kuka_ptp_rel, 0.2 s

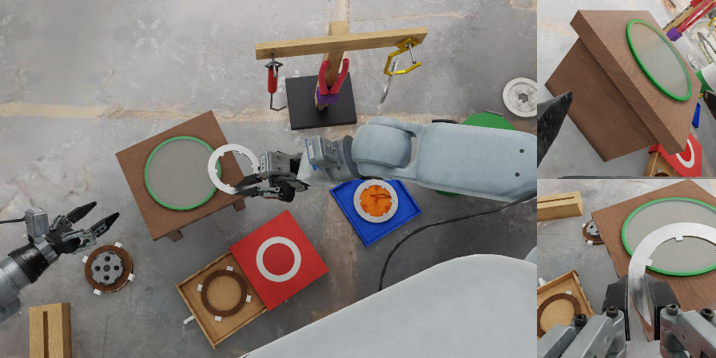R joints -45 38 -31 102 32 -10 -22, 347 -7 233, 24 78 -58, 94 -32 -5, 14. L joints 30 -33 50 -57 -86 -2 62, 425 243 201, 33 -88 -34, -58 -47 67, 101. Camera 123 30 1200, 22 -10 -97, -40 -92 0

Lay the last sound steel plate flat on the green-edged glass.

R: PTP_REL {A1 2.93, A2 5.28, A3 -0.44, A4 -0.60, A5 -2.75, A6 -8.85, A7 0.30}
R: GRIP(0.0)
L: GRIP(101.4)
